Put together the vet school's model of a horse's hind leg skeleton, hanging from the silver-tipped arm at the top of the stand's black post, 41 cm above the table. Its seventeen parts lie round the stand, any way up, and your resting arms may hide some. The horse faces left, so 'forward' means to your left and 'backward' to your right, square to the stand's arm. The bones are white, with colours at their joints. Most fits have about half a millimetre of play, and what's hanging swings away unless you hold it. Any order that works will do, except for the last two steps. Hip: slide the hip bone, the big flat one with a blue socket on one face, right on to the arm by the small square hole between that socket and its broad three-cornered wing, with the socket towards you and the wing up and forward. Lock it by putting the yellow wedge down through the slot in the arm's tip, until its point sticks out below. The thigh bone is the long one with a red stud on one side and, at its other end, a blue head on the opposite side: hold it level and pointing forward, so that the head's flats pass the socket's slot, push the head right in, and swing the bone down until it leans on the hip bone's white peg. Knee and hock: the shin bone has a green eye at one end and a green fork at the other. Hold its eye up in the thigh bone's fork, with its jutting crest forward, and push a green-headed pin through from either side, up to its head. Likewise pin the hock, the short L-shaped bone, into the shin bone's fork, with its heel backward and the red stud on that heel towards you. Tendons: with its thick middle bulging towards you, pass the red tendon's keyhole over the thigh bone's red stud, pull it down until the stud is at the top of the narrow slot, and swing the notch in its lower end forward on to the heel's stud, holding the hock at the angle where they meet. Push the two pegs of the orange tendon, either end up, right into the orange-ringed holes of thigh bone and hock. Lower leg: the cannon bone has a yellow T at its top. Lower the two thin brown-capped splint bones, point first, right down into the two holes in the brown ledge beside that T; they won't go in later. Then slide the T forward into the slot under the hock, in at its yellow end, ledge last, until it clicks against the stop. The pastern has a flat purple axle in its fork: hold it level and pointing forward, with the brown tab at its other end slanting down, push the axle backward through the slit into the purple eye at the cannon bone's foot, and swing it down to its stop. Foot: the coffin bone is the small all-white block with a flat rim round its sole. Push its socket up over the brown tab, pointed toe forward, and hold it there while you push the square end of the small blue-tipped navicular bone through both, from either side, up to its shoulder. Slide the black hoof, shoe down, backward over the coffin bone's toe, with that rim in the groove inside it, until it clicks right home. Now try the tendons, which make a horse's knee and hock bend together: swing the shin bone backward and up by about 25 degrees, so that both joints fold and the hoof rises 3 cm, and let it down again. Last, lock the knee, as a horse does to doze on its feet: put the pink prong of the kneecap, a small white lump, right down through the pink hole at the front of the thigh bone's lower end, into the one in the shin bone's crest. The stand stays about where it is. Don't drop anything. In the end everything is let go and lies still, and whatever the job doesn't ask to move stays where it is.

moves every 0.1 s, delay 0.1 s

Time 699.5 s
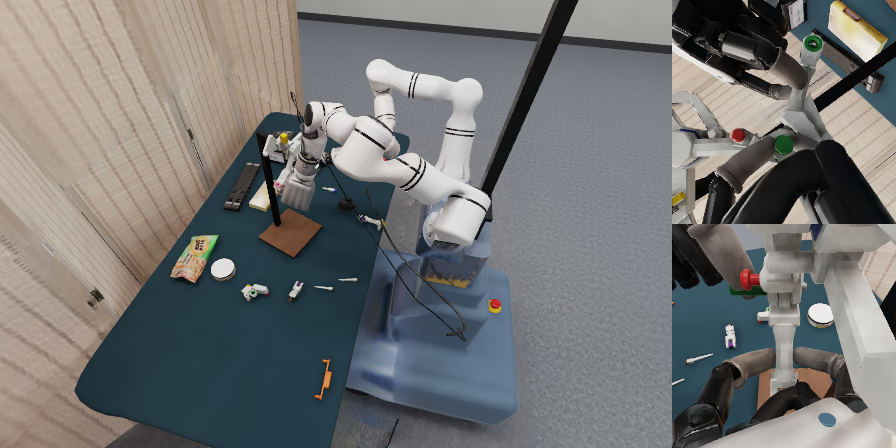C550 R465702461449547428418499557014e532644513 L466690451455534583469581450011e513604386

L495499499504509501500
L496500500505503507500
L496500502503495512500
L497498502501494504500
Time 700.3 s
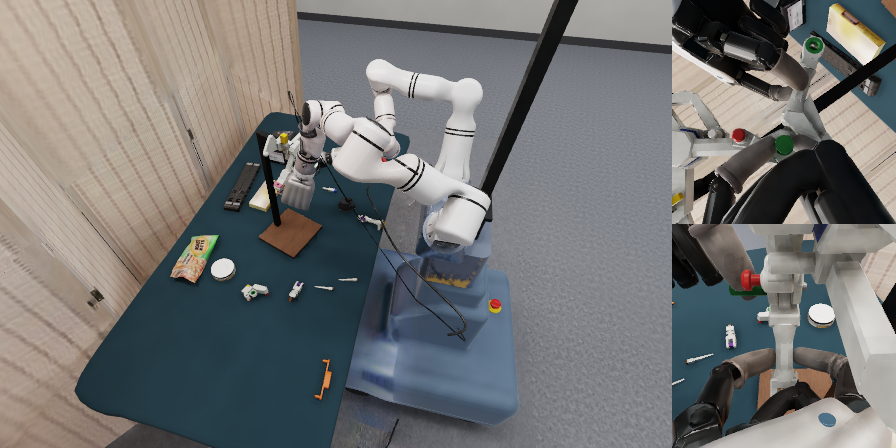C550 R465702461449547428418499557014e532644513 L466690451457536583469580449011e512605385

L495500501511503503500
L495499501508499503500
L496497501499496502500
L497498501497498502500
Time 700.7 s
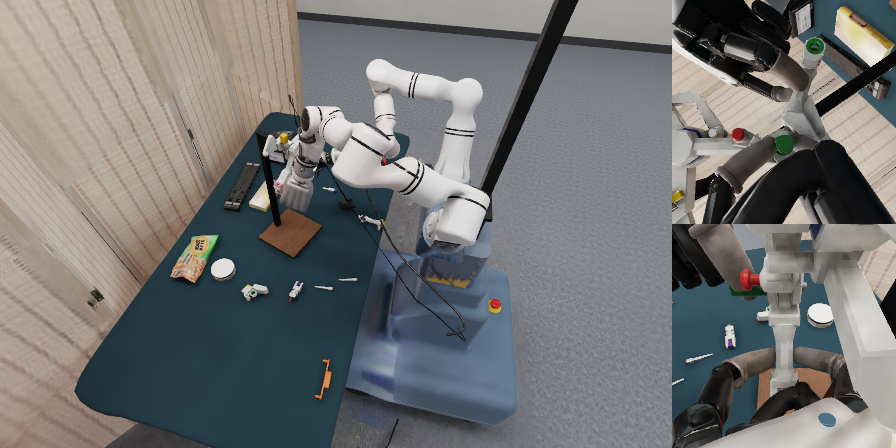C550 R465702461449547428418499557014e532644513 L466690451458531585467582453011e512606383

L497499500
L497499500
L497499500
L497498500
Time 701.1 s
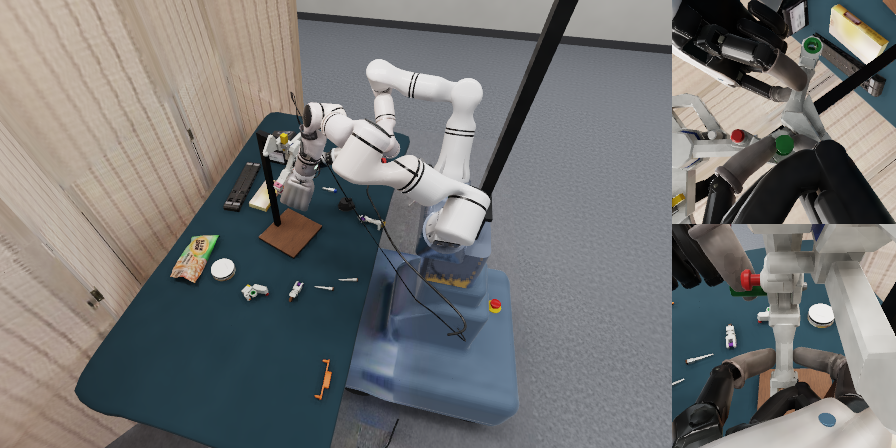C550 R465702461449547428418499557014e532644513 L466690451457533584466581452011e512605385

L497498500
L497499500
L497499500
L497499500
L497499500
L497499500
L497499500
L497499500
L497499500
L498499500
L498499500500500501519
L497499500500500501519
L498499500500500500509
